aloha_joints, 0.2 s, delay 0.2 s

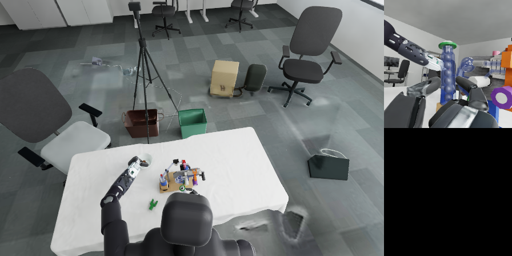R joints -5 -2 27 -98 6 -18 -12, 315 -7 158, 51 76 40, 80 -59 9, 24, tips 17 18 127, 21 72 146, 6 38 86, -11 34 83, -29 33 81. L joints -69 32 -58 -37 31 39 0, 556 261 69, 29 -22 -93, 59 81 -1, 19, tips -34 13 128, -32 66 144, -11 34 84, 6 36 82, 22 39 80. Camera -67 -34 1186, 63 -3 -78, -5 -100 0
[-1.202, 0.552, -1.011, -0.650, 0.549, 0.684, -0.002, 0.20, -0.034, 0.013, 0.128, -0.032, 0.066, 0.144, -0.011, 0.034, 0.084, 0.006, 0.036, 0.082, 0.022, 0.039, 0.080, -0.083, -0.039, 0.465, -1.711, 0.097, -0.320, -0.208, 0.23, 0.017, 0.018, 0.127, 0.021, 0.072, 0.146, 0.006, 0.038, 0.086, -0.011, 0.034, 0.083, -0.029, 0.033, 0.081]

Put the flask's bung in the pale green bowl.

[-1.256, 0.440, -1.031, -0.413, 0.521, 0.628, -0.042, 0.00, -0.034, 0.013, 0.128, -0.032, 0.066, 0.144, -0.011, 0.034, 0.084, 0.006, 0.036, 0.082, 0.022, 0.039, 0.080, -0.083, -0.039, 0.465, -1.711, 0.097, -0.320, -0.208, 0.00, 0.017, 0.018, 0.127, 0.021, 0.072, 0.146, 0.006, 0.038, 0.086, -0.011, 0.034, 0.083, -0.029, 0.033, 0.081]
